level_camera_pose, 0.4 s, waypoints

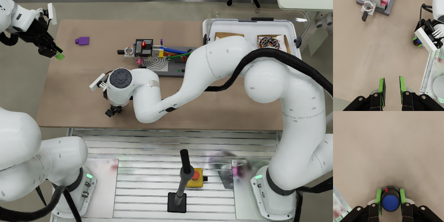R -216 1038 486, -21 97 15, 58 0 82, 34. L -403 800 602, 43 90 -3, 34 -19 -92, 30. Camera 1051, 0 91 42, 100 0 0
R446759371479597515558500582034 L399700400543590497534481408030

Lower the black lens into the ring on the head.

R461739383457589516576526560000 L422698406563578500536472411051
